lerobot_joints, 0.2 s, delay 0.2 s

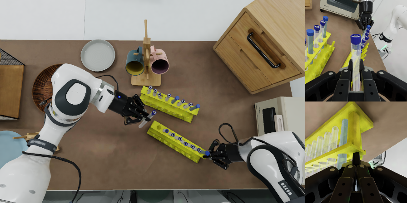R joints 1 -16 0 -150 42 111 50, 342 -223 104, -22 62 -75, -95 -33 1, 0. L joints -11 19 -4 -101 -60 92 94, 511 39 221, -38 -80 -46, -89 19 41, 14. Camera 464 36 897, 16 -3 -99, -1 -100 2
{"right_j1.pos": 1.0, "right_j2.pos": -16.2, "right_j3.pos": 0.1, "right_j4.pos": -149.7, "right_j5.pos": 42.0, "right_j6.pos": 111.3, "right_j7.pos": 50.2, "right_grip.pos": 0, "left_j1.pos": -11.3, "left_j2.pos": 19.0, "left_j3.pos": -4.0, "left_j4.pos": -101.4, "left_j5.pos": -60.0, "left_j6.pos": 92.5, "left_j7.pos": 94.2, "left_grip.pos": 16}

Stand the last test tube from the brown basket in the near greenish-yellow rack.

{"right_j1.pos": 1.0, "right_j2.pos": -15.8, "right_j3.pos": 0.3, "right_j4.pos": -151.0, "right_j5.pos": 41.7, "right_j6.pos": 112.7, "right_j7.pos": 49.1, "right_grip.pos": 0, "left_j1.pos": -7.7, "left_j2.pos": 25.6, "left_j3.pos": -10.2, "left_j4.pos": -96.7, "left_j5.pos": -63.1, "left_j6.pos": 84.8, "left_j7.pos": 114.6, "left_grip.pos": 0}
